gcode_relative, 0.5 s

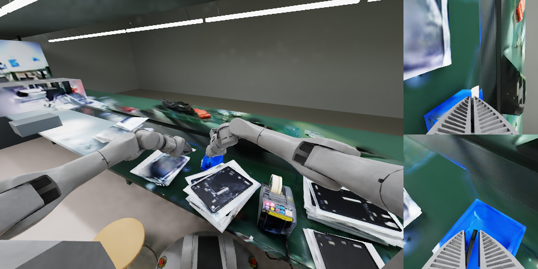R 502 -26 89, 63 15 -76, 23 -97 0, 20. L 474 96 150, 67 -45 -59, 50 -33 80, 1. Base. Camera -244 25 614, 89 0 -45, 0 -100 -1

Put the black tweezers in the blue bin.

T1 G91 G1 X-7.0 Y-34.5 Z40.0 A1.6 B-5.5 C0.3 S34.3
T2 G91 G1 X3.9 Y-44.0 Z-15.6 A2.2 B2.9 C0.2 S0.0
